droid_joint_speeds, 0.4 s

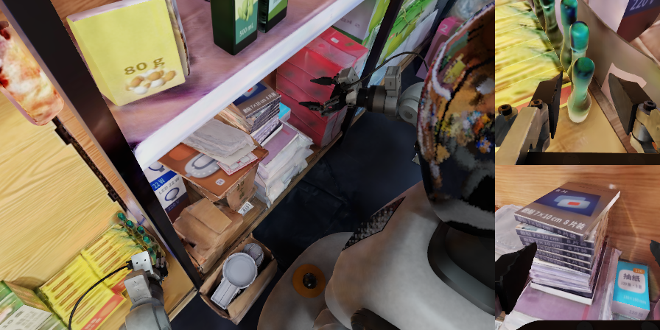R joints -96 61 71 135 39 -34 -25, 419 -325 455, 92 28 -28, 29 -96 1, 92. L joints 66 -37 -15 -103 -42 29 10, 497 261 183, 66 -36 -66, -48 -88 0, 39. Camera 107 274 1118, 35 -39 -85, -75 -67 0

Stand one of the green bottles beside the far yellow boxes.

[0.00, 0.00, 0.00, 0.00, 0.00, 0.00, 0.00, 0.00, -0.11, 0.01, 0.14, 0.07, -0.03, -0.04, -0.04, 0.59]
